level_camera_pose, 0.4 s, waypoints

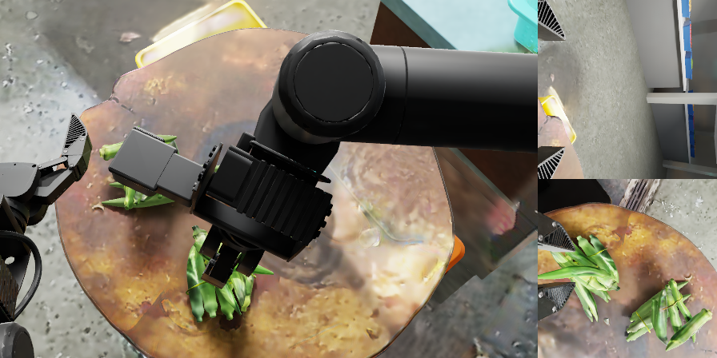R -47 674 206, -19 98 9, 41 0 91, 37. L -291 663 379, -3 29 96, 100 0 3, 108. Camera 957, 0 92 40, 100 0 0
R488668301481598509541500591037 L427666345497529596600500503108

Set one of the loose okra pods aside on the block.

R485682303483598508539499592035
